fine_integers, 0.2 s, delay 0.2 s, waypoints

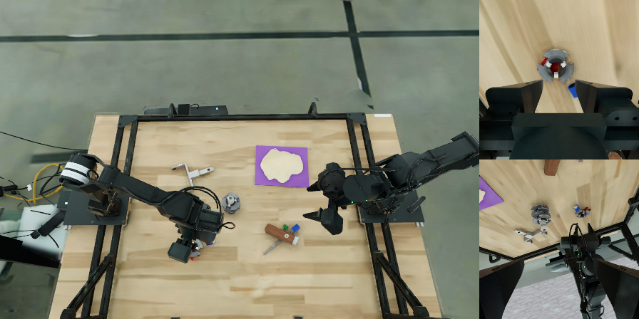R -56 -177 268, 2 72 -70, -94 26 24, 80. L -115 163 69, -21 2 -98, 92 -33 -21, 44. Camera -291 4 1042, 43 1 -91, -1 -100 -1
-5569,-17710,26750,-14313,20873,8646,7980,-11523,16259,6852,-24397,-17339,2445,4394

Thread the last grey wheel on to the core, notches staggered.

-5566,-17716,26745,-14311,20877,8643,7980,-12214,16795,5355,-24639,-16861,2517,4444
